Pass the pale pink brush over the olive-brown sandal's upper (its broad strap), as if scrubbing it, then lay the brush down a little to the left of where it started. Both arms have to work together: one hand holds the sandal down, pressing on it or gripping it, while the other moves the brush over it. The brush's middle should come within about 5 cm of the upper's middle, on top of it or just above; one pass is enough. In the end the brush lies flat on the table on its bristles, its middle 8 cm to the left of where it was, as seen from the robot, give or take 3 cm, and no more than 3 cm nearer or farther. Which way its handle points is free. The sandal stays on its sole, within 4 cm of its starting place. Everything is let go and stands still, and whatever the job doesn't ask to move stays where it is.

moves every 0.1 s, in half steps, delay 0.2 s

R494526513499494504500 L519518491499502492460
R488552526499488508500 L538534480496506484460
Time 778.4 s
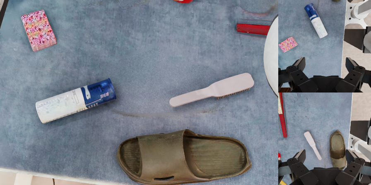C570 R561637304500600502487502401085e546555185 L436641315499600497488497401085e421555200

R483570533497486510500 L551546474495508479460
R475592538496484515500 L562558469492510475460
R470602541494482517500 L565564464492512471460
R468604545493480519500 L569568464491512469460
R475580534494484515500 L553554472495510477466
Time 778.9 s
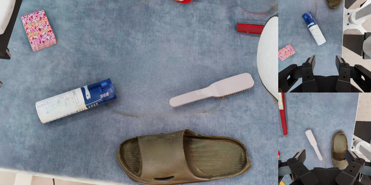C570 R560644308498600504493503400085e548553190 L442646312507600494485496401039e420555200

R475578536494484515500 L553554472495508477481
R473580538494484517500 L557556474494510475500
R470584543496482517500 L564562470492510471500
R477570536496486515500 L551554474493508479500
R478574540494486513500 L553558474493508479500
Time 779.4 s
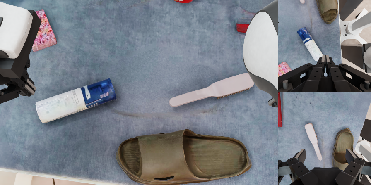C570 R556659314490599501503501400085e551548205 L452654307522597491479495402001e416555201

R476578544494484515500 L557560474493510477499
R473586550496482517500 L564564470492512473499
R480572541496486513500 L549556477491508479499
R482578541496486511500 L549558475491508479499
R480582541496486513500 L555560476491508477499
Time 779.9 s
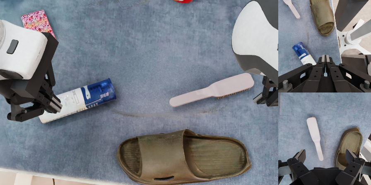C570 R553672320482598498513501401085e553547221 L462662302535593486473496404001e412553206

R476590546496482515500 L562566471490510473499
R483574537496486511500 L547558477491508481499
R489584534496486511500 L547562473491510481499
R490590530496486513500 L553566474491510479499
R490596526498484514500 L560570471492510475499e540478607
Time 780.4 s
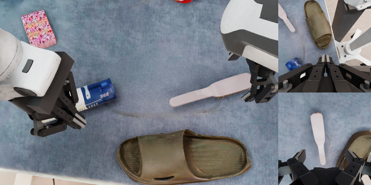C570 R550685325476597494522500403085e552549239 L472670297547586480467496406001e410551216

R493576521497488508500 L560580467490512475499e559478625
R496552517499492504500 L554586468491512479499
R494528515 L547586475491512481499
R492510513 L534570487492508489499
R491504509 L526564498495508491499
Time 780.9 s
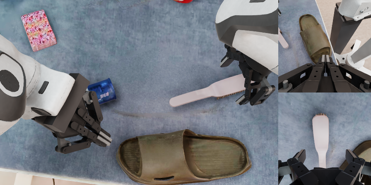C570 R550697328472595490530499405085e551553253 L483680290561575474461499408001e415548231

R491504505 L521556505495506491499
R490506503 L521550505494506489499
R494506501 L517544504494506489499
R496506501 L514540502495504491499
R500506500 L514536502495504493499
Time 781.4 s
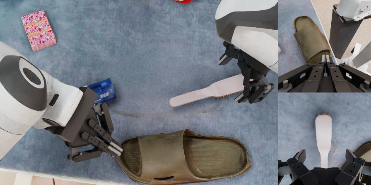C570 R549697329471595491530500405085e551553254 L488689288565570470457500409001e426547245

R502506502 L514534502495504493499
R502504502 L514532500495504493499
L514532500497504492499
L512528500497502494499
L508522501
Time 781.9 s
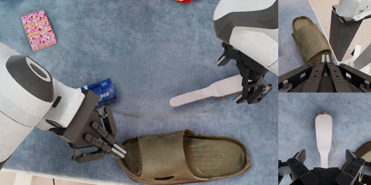C570 R548698329471595491530500405085e551554255 L489693288567566467456500410001e432549252

L508518501
L508512501
L508510501
L506510501
L504512501
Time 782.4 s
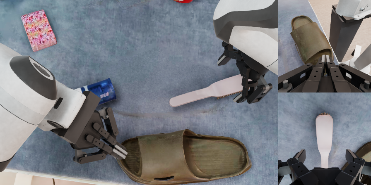C570 R548698329471595491530500405085e551554255 L490695288568566466455500411001e435550255

L502512502
L500508502
hold
hold
L500496500
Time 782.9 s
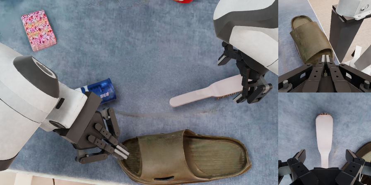C570 R548698329471595491530500405085e551554255 L490696288568565466455500411001e437550257

L500494498
L500494498
L500494498
L500494498
L500494498
L500494498
L500494498
R500516500 L506510499
R500536500 L512524498
R500550500 L516536498
R500564500 L516550496
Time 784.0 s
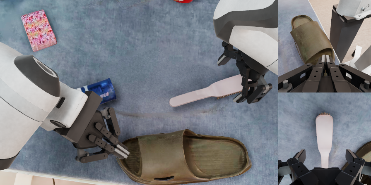C570 R548698329470595491530500405085e551554256 L491697289569564466455501411001e438551258

R498562502 L514554496
R497556505 L512554498497504505499
R497542508 L510548501497504505499
R497530510 L510544503
R500518512500500500460 L508534503
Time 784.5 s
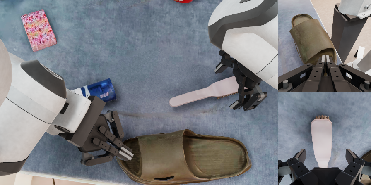C570 R548707328471595491530500405085e550557261 L493701289570564467456502410001e442552261

R499510510500500500460 L508528501
R499506510500500502460 L506522499
R499504508500500502460 L506520499
R499506506500500502460 L506518499
R499506506500498500460 L506518499
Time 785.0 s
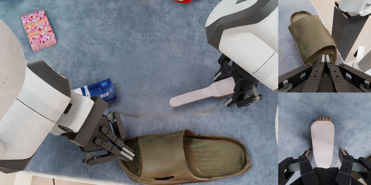C570 R548710329471595490530500405050e550559264 L493703289569564467456501410001e445554264

R499506504500498500464 L504518499
R499506504500498500464 L502516500
R501506504500500500464 L500510500
R500506502 L498504502
R500504502
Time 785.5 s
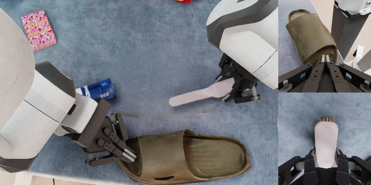C570 R548710329470595491530500405036e550559264 L494705289568565466455500411001e447555265

L498494502
L498494502
R502478500 L498498502
R500460500502500500467 L500504502
R500434498500500500467 L500506502
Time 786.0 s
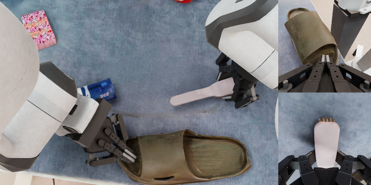C570 R548711329471595490530500405033e550559265 L494706289568565465455500411001e448556266

R497416492500500500467 L500510502
R498410486 L500512500
R497412478 L500512500
R498424470 L500510500
R499438464 L500508500
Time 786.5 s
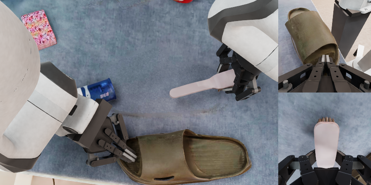C570 R547704332470595492530502405033e550557261 L494707289568565466455500411001e448556266

R500448460495500497490 L500508500
R500456460495500497490 L500508500
R500460462495500497490 L500508500
R500460462495500497490 L500508500
R501460464493500495490 L500506500
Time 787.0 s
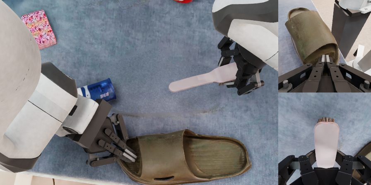C570 R546696332469595493530503405033e551554254 L494707289568564466455500411001e448556267

R501462464493500495490 L500506500
R501466465495500497490 L500506500
R503472467 L500506500
R503478467495500497490 L500506500
R503480467495498497490 L500506500
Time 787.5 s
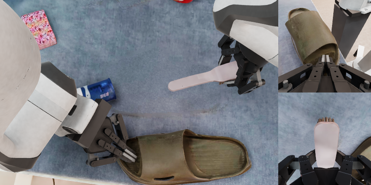C570 R546693331469595493530502405033e551552252 L494707289569564466455500411001e448557267

R503482467495498497490 L498506500
R504480469495498497490 L498506500
R502480473 L498506500
R499482482 L498506500
R497488490 L498506500
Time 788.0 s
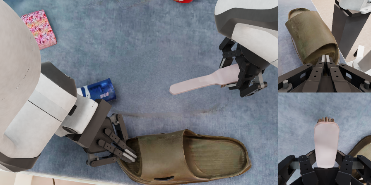C570 R547692329470595491531501405033e551552250 L494707289569564466455500411001e448557267

R498496498 L498506500
L498506500
R503506504 L498506500
R503508506 L498506500
R503508506 L498506500
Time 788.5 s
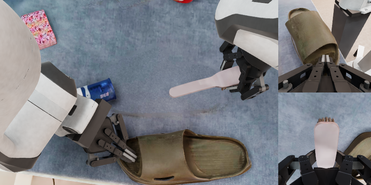C570 R546689327470595491531501405033e551550246 L494707289569564466455500411001e448557267

R503508506 L498506500
R503508506 L498506500
R503508506 L498506500
R501508506 L498506500
R501506506 L498506500
R501502508 L498506500
R501500508 L498506500
R501498508 L498506500
R501500504 L498506500
L498506500
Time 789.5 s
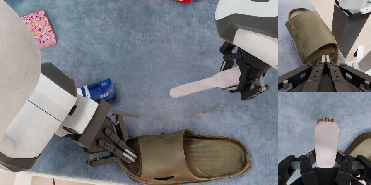C570 R546690327470595490531500405033e551551247 L494707289569564466455500411001e448557267

L498506500
L498506500
R482494485500484500490 L498510500
R461488469500470500490 L498512500
R443482454500456500490 L498512500
R429476442500450500490 L498512500
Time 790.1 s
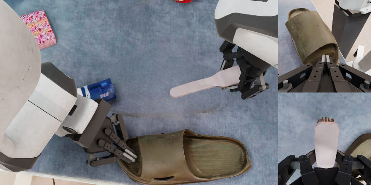C570 R546690327471595490533500406033e551551247 L494707289569564466455500411001e448557267

R424472434500446502490 L498512500
R427470428502446502490 L498512500
R430470425503446504490 L498512500
R434472423503446504490 L498512500
R436476422500446502490 L498512500
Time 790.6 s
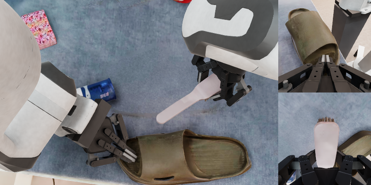C570 R534690320476595480561499421033e549550245 L494707289569564466455501411001e448557267

R438480424500446502490 L498512500
R440486422502448502490 L498512500
R444490421502452502490 L498512500
R452500418502466502490 L498512500
R459506415502480502490 L498512500
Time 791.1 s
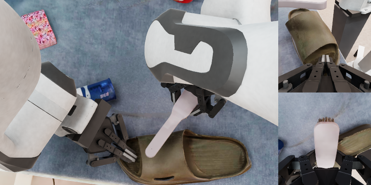C570 R521689310483595473583499445033e546549240 L494707289569564466455500411001e448557267

R467508414502490502490 L498512500
R469508416504496501490 L498512500
R467502416 L498512500
R463496414505504503490 L498512500
R464490418505506505490 L498512500
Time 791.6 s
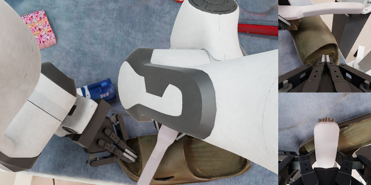C570 R514692298488595470590497457033e545548236 L494707289569564466455500411001e448557267

R464488420505506505490 L498512500
R483488452505506503490 L498512500
R500488484505506503490 L498512500
R511490508505506503490 L498512500
R515492522505506503490 L498512500
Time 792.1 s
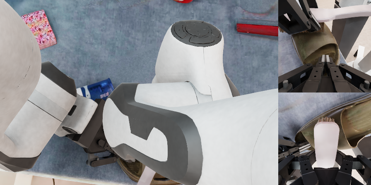C570 R509693287489595470590498457033e545547230 L494707289569564466455500411001e448557267

R518492526503506504490 L498512500
R515492520 L498512500
R515496518 L498512500
R514498516 L498512500
R514500516 L498512500
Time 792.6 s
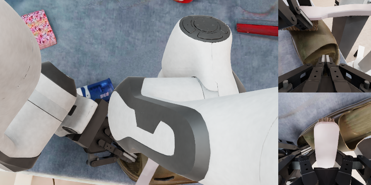C570 R510692291487595472589499454033e545547230 L494707289569564466455500411001e448557267

R517502518 L498512500
R517504518 L498512500
R516504514 L498512500
R513504508 L498512500
R511502504 L498512500
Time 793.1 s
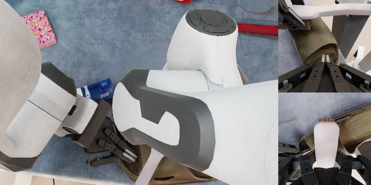C570 R512691294486595473589500454033e545547231 L494707289569564466455501411001e448557267

R508502501 L498512500
R508500501 L498512500
R508500499 L498512500
R508500499 L498512500
R506500499 L498512500
R504500499 L498512500
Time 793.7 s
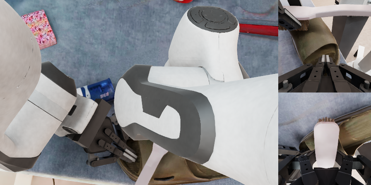C570 R512692295486595473589500454033e545548232 L495707289569564466455501411001e448557267

L498512500
L498512500
L498512500
L498512500
L498512500
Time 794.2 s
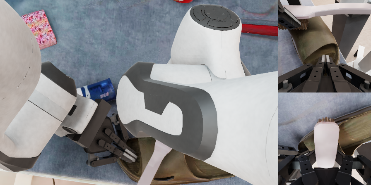C570 R513692295486595472589500455033e545548233 L495707289569564466455501411001e448557267

R511490519502506500490 L498512500
R520480540502512500490 L498512500
R530476564500518500490 L498512500
R536474582500524500490 L498512500
R525484563500520500490 L498512500
R520500566498520498490 L498512500
R516514568498522498490 L498512500
